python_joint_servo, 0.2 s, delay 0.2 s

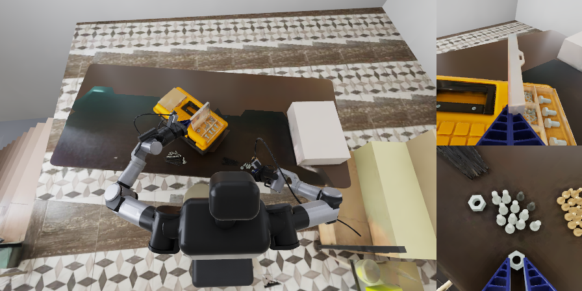R joints -26 -72 58 -114 -35 31 -61, 339 -229 14, 46 34 -82, 60 -80 0, 16. L joints -36 64 -25 -97 103 25 119, 558 158 313, 69 -67 -25, -66 -74 14, 2. Camera -43 35 1336, 40 -2 -92, -3 -100 1
right.servo_j([-0.446, -1.265, 1.018, -1.993, -0.606, 0.543, -1.065])
right.gripper.move(0.016)
left.servo_j([-0.629, 1.123, -0.434, -1.687, 1.803, 0.436, 2.072])
left.gripper.move(0.002)

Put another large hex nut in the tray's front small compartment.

right.servo_j([-0.484, -1.367, 0.980, -2.134, -0.674, 0.611, -1.031])
right.gripper.move(0.000)
left.gripper.move(0.000)
